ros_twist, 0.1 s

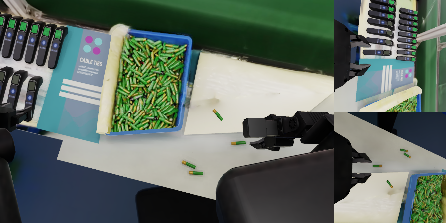R 230 -157 80, 7 30 -95, 99 -15 3, 33. L 423 500 106, 45 -16 -88, -34 -94 -1, 53. Camera 152 117 941, 22 -4 -97, -18 -98 0

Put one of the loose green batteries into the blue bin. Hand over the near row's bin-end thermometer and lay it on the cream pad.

right_twist: {linear: {x: -0.004, y: 0.010, z: -0.011}, angular: {x: -0.06, y: 0.01, z: 0.07}}
right_gripper: {position: 0.032}
left_twist: {linear: {x: 0.004, y: 0.014, z: -0.009}, angular: {x: 0.00, y: 0.00, z: 0.00}}
left_gripper: {position: 0.053}
